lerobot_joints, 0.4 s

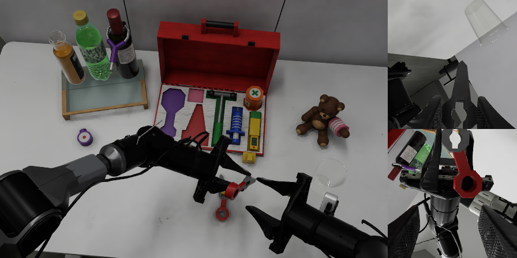R joints 13 50 -32 62 42 63, 206 -122 258, 51 72 -46, -81 23 -53, 52. L joints -40 108 -67 -83 47 -28, 260 -95 178, -7 -89 -45, 80 -32 51, 30. Camera 4 -22 954, 42 4 -91, 10 -99 0
{"right_j1.pos": 13.1, "right_j2.pos": 50.5, "right_j3.pos": -32.1, "right_j4.pos": 62.5, "right_j5.pos": 42.4, "right_j6.pos": 63.4, "right_grip.pos": 52, "left_j1.pos": -39.8, "left_j2.pos": 107.7, "left_j3.pos": -67.1, "left_j4.pos": -82.9, "left_j5.pos": 47.1, "left_j6.pos": -27.7, "left_grip.pos": 30}

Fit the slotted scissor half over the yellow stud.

{"right_j1.pos": 12.3, "right_j2.pos": 48.1, "right_j3.pos": -29.9, "right_j4.pos": 67.3, "right_j5.pos": 42.7, "right_j6.pos": 64.0, "right_grip.pos": 51, "left_j1.pos": -38.4, "left_j2.pos": 107.7, "left_j3.pos": -69.8, "left_j4.pos": -84.5, "left_j5.pos": 52.6, "left_j6.pos": -30.1, "left_grip.pos": 0}
